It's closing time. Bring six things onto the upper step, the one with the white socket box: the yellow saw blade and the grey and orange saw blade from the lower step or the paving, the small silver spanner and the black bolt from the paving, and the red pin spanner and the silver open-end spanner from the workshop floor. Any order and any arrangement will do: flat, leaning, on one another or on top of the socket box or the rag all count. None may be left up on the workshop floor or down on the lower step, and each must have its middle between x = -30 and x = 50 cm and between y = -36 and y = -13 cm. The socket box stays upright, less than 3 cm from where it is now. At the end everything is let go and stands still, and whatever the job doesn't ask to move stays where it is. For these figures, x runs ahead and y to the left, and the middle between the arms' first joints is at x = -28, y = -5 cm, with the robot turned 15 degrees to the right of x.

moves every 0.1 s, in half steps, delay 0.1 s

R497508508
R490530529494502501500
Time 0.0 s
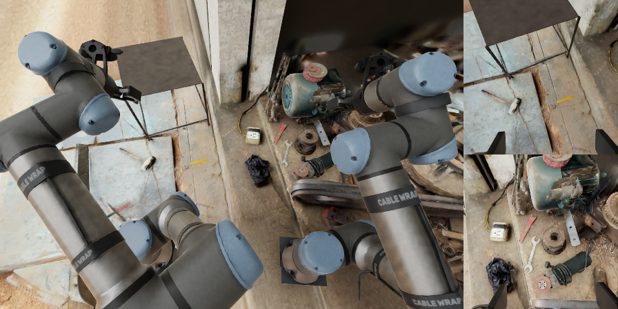C560 R591641369501588548600501496088 L423641377502589546600500495087

R477564561488504503500
R464610597480508504500
R451660627472512505500
R443712646466514506500
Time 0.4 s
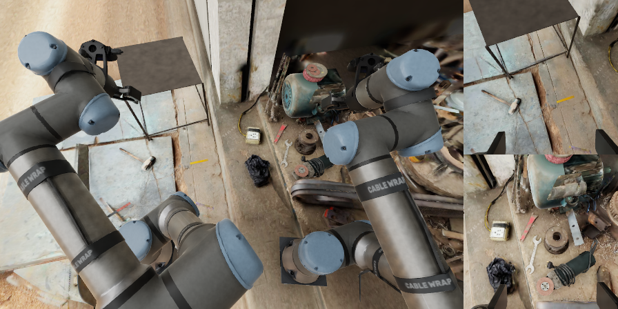C560 R588649377501590543600502494088 L423641377502589546600500495087

R456678616472512505500
R455714612468514506500
R458748604466516506500
R467704579472514503500
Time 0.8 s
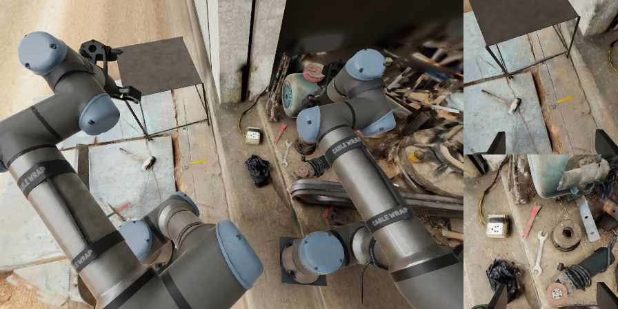C560 R582673392501595531599503488088 L423641377502589546600500495087

R468740570468516504500
R472764554466516504500
R480714537472514503500
R483734522470514504500
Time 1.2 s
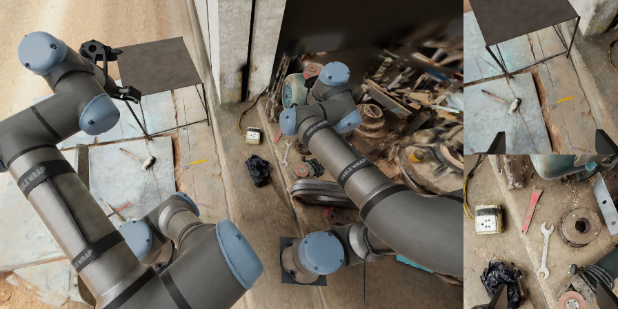C560 R578702401501598518598502481088 L423641377502589546600500495087

R487736506470516504500
R491736493472516503500
R494716485474514501500
R498668482480512500500
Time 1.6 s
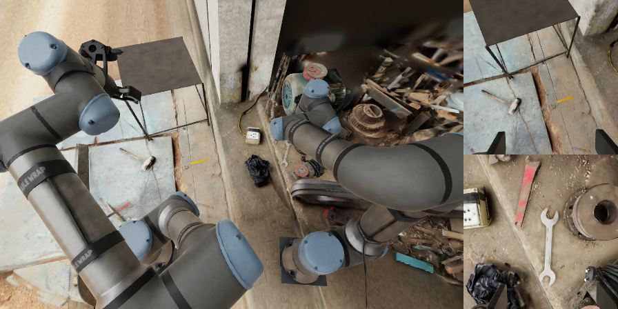C560 R576730402500600506597501475088 L423641377502589546600500495087

R498612484486508500500
R501566490492506501500
R499536494
R500518496
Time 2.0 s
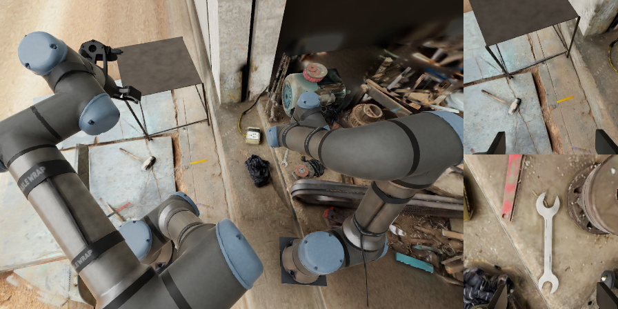C560 R576743400500600501596500472088 L423641377502589546600500495087

R500510498
R500504498
R502502500
hold
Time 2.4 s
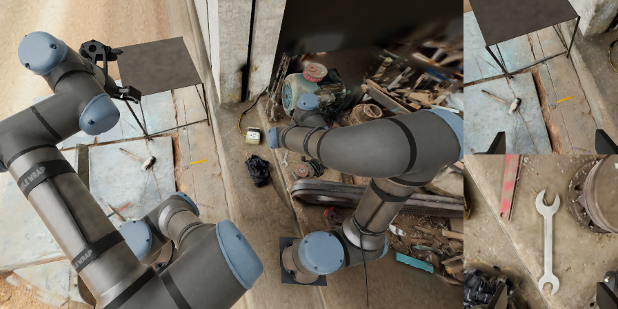C560 R576744400500600500596500471088 L423641377502589546600500495087

hold
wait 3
R500508502498498500460
R501518506496500500460
R501528508494500501460
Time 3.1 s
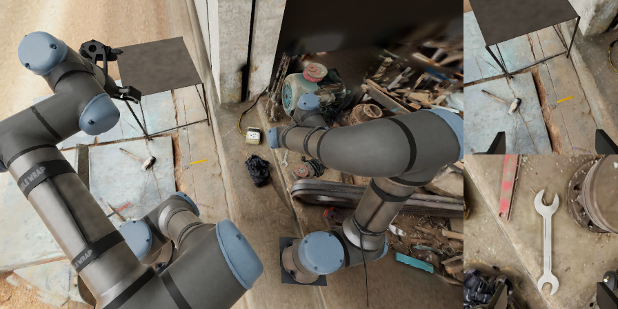C560 R576744400500600500596500472088 L423641377502589546600500495087

R501534510492500503490
R503538510492502503460
R503540510490502503469
R503540510490502503481
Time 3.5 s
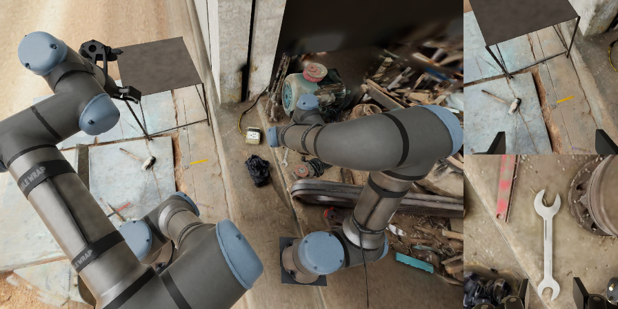C560 R576748401499600497596500471048 L423641377502589546600500495087

R503542510490502503481
R503540510492500503494
R503540510492500503500
R503532508494500501500
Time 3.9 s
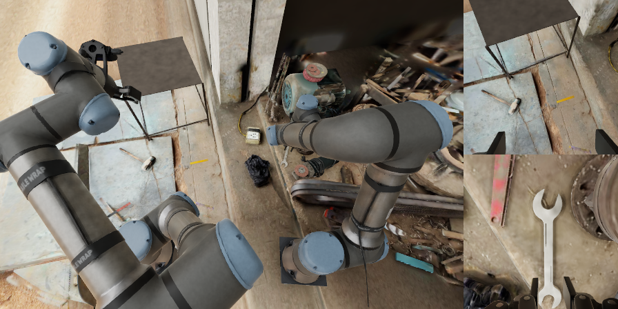C560 R577753402498600493596500471028 L423641377502589546600500495087

R503530506
R500528504496502500500
R500526504
R500520504
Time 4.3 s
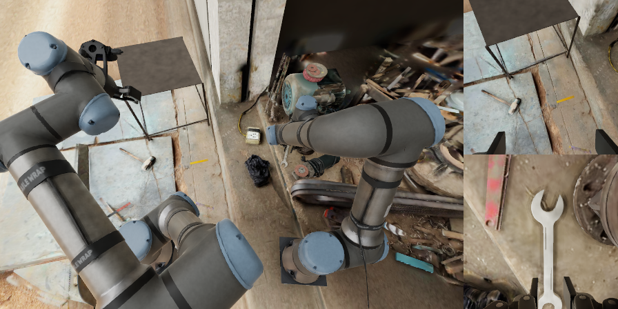C560 R577757403498600491596500471028 L423641377502589546600500495087

R500520502
R500518500
R498518500
R498518498
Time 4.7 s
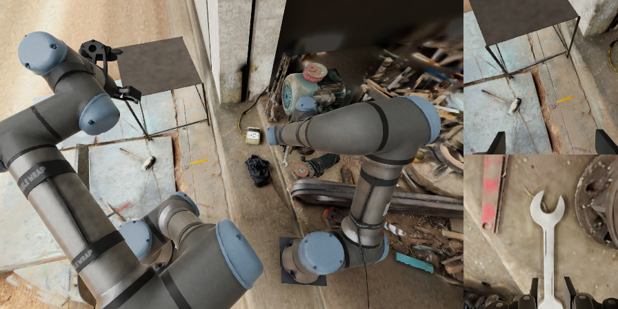C560 R577759403497600491595500470028 L423641377502589546600500495087

R498516498
R500516496
R500516498
R500514498
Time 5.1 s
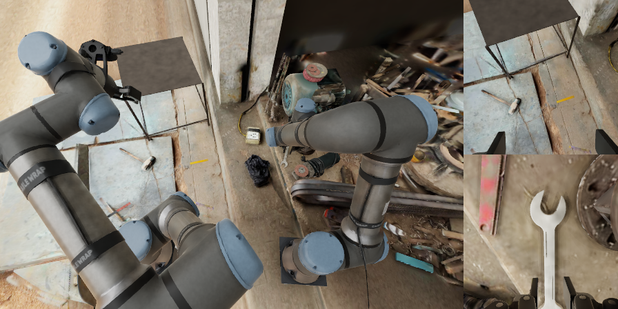C560 R577761403497600491595500470028 L423641377502589546600500495087

R498514498
R498512498
R498512498
R498510496
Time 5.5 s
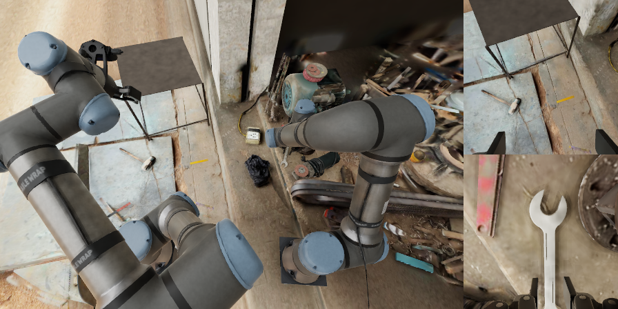C560 R577762403497600491595500470028 L423641377502589546600500495087

R498508498
R498508498
R498508498
R498510498
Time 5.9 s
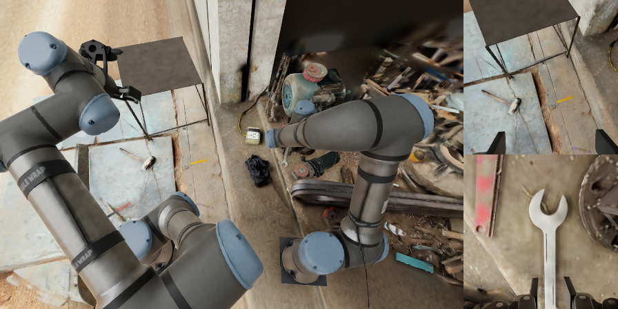C560 R577763403497600491595500470028 L423641377502589546600500495087

R498510498
R498510498
R500510498
R500510496
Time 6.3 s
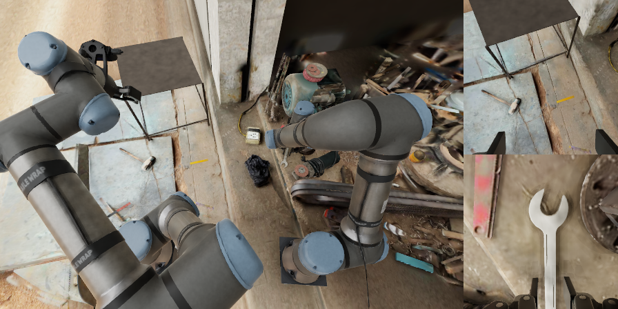C560 R577764403497600491595500470028 L423641377502589546600500495087

R500510496
R498508498
R498506498
R498504498
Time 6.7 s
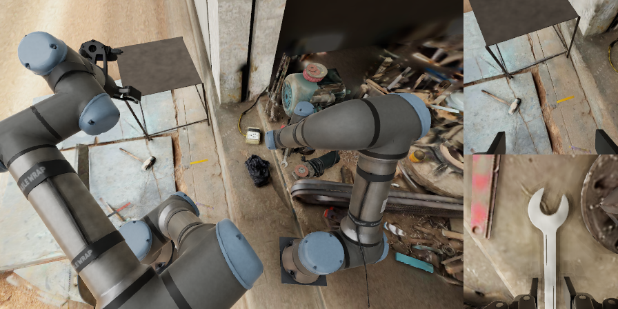C560 R577765403497600491595500470028 L423641377502589546600500495087

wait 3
R500502498
R500504500
R500504500
R500504500
hold
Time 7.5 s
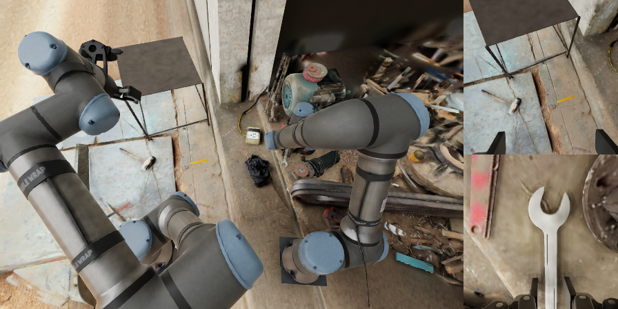C560 R577766402497600491595500470028 L423641377502589546600500495087

hold
R500502500498500500472
R500500500498500500472
R500500502498500500472
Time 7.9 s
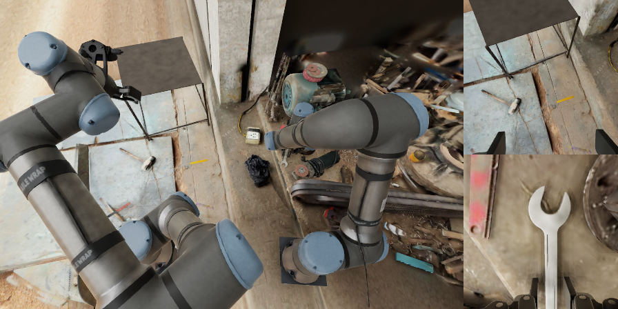C560 R577766402497599490595500470028 L423641377502589546600500495087

hold
R502498502500500500486
R502500502500500500488
R502500500500500500488
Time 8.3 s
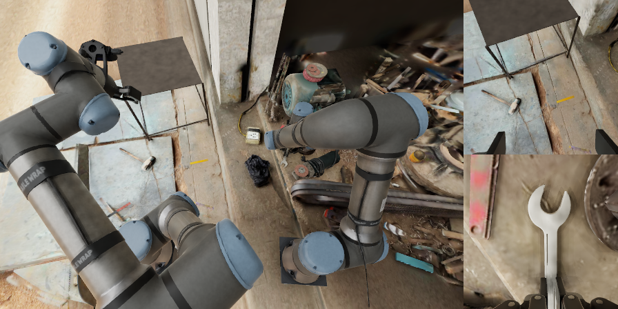C560 R577766402497599490595500470012 L423641377502589546600500495087

R502500500500500500488
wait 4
R498490500
R498482500
R492474499
R484468500
R478472499
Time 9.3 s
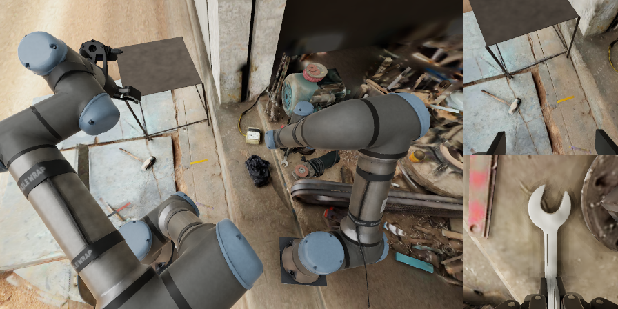C560 R577765402497599489595499470012 L423641377502589546600500495087

R473476497
R473482497
R473486495
R475488495
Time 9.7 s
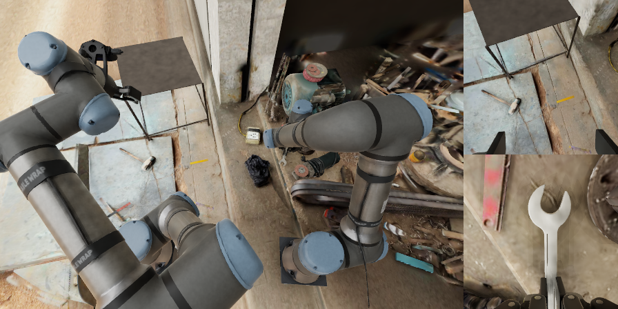C560 R574762402497599489595499470012 L423641377502589546600500495087

R475490495
R477490497
R483492496
R484492498
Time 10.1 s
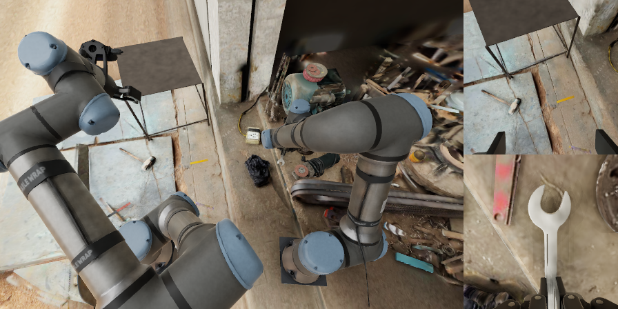C560 R571761402497599489595499470012 L423641377502589546600500495087

R486494498
R486494498
R486494498
R488494497
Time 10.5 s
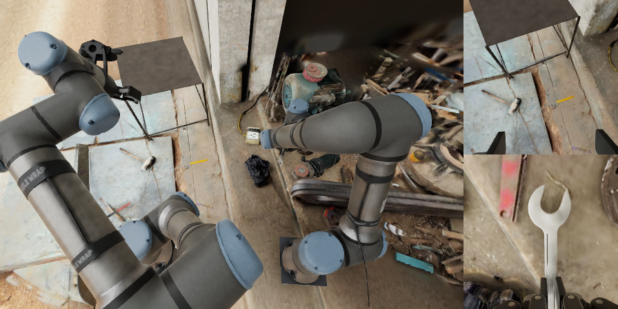C560 R570761401497599489595499470012 L423641377502589546600500495087

R488494497
R490494497
R490494497
R490494497
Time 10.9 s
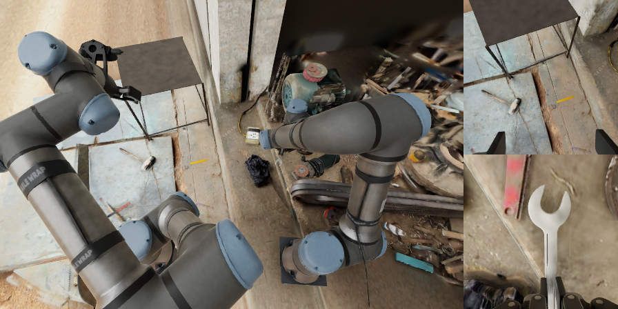C560 R569760401497599489595499470012 L423641377502589546600500495087

R490494499
R490494499
R492494499
R492494499
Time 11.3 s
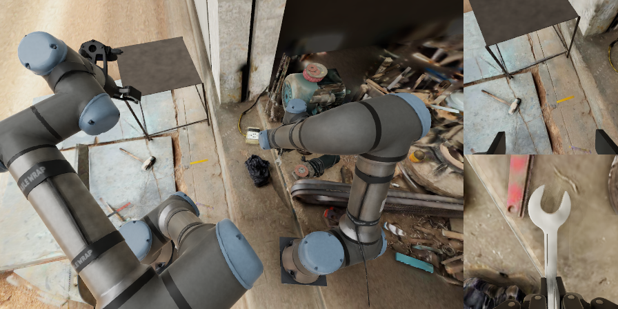C560 R568760401497599489595499470012 L423641377502589546600500495087

R490494499
R490496497
R490496497
R492496497
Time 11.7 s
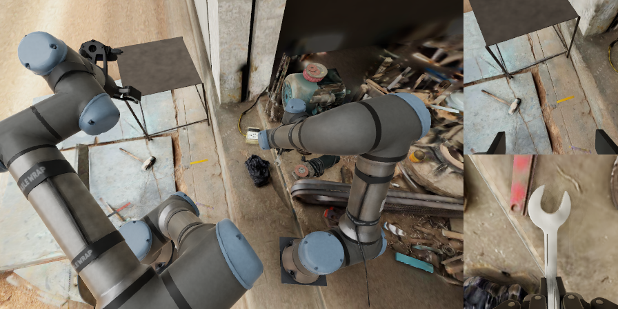C560 R567760401497599489595499470012 L423641377502589546600500495087

R494496499
R494496499
R496496500
R496496500
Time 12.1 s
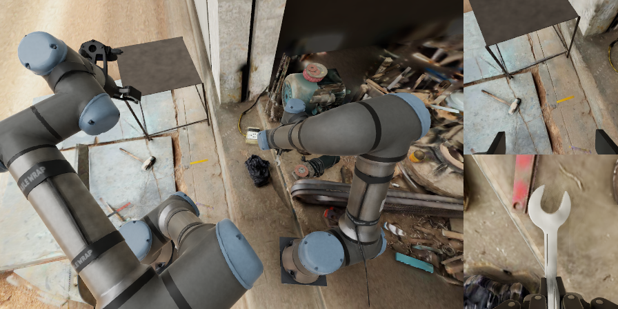C560 R566760401497599489595499470012 L423641377502589546600500495087

hold
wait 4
R498500496502496500490
R486498484502484500490
R467494464502468500490
